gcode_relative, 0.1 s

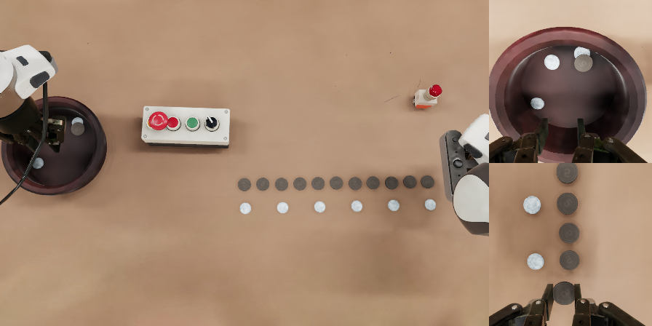R 395 -559 47, -2 2 -100, 100 4 -2, 28. L 440 257 108, -23 0 -97, 3 -100 -1, 38. Camera 267 -113 892, 18 -2 -98, 2 -100 2

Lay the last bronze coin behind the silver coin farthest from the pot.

T1 G91 G1 X0.2 Y-0.1 Z-2.6 A0.0 B0.0 C0.0 S0.2
T2 G91 G1 X0.3 Y0.1 Z0.4 A0.0 B0.0 C0.0 S37.7
